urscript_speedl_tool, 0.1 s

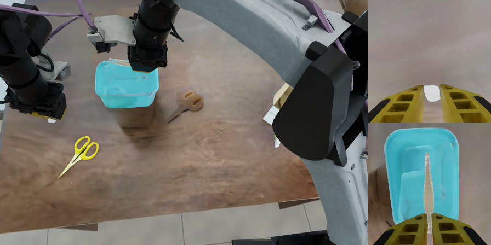R -65 438 326, -29 96 4, -7 -6 100, 4. L -264 533 250, -1 100 -9, 99 -1 -14, 16. Camera 547, 5 91 41, 100 -6 0

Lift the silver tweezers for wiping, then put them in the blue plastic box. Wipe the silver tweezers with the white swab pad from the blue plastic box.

speedl(in_tool([0.000, 0.000, 0.000, 0.00, 0.00, 0.00]), a=5) # right
rq_move(255) # right
speedl(in_tool([0.000, 0.000, 0.000, 0.00, 0.00, 0.00]), a=5) # left
rq_move(229) # left
